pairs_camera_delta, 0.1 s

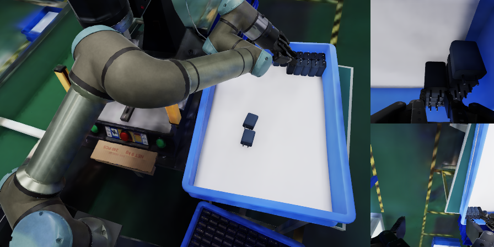R 540 -17 294, 26 1 97, -95 -16 26, 87. L 384 -232 854, 82 43 38, 22 -84 49, 28. Camera 740, -14 -49 -86

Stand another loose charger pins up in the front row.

L: position x=-2 y=-2 z=-1 rotation rx=+0.0 ry=+0.0 rz=+0.1 grip=+5
